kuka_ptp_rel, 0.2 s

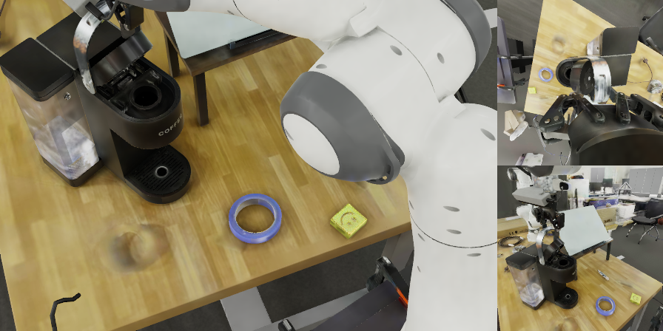R joints 26 18 -16 -90 3 111 88, 662 133 406, 9 -1 -100, 98 19 9, 66. Camera -106 384 1176, 46 -30 -84, -55 -84 0

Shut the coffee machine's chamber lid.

PTP_REL {A1 -0.16, A2 -0.15, A3 0.31, A4 -0.23, A5 -0.42, A6 0.28, A7 0.42}
GRIP(65.5)
